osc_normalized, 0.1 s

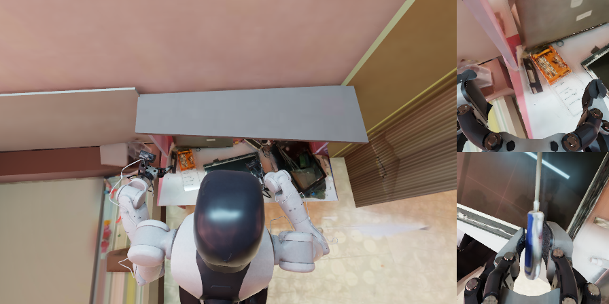R 333 -157 69, 22 32 -92, 58 -80 -14, 21. L 362 343 240, 81 -22 -55, -27 -96 -2, 120. Camera 50 -12 1342, 33 2 -95, 5 -100 0

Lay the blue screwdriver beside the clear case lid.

[-0.058, 0.169, 0.004, 0.013, 0.005, 0.102, 1.00, 0.000, 0.000, 0.000, 0.000, 0.000, 0.000, -1.00]
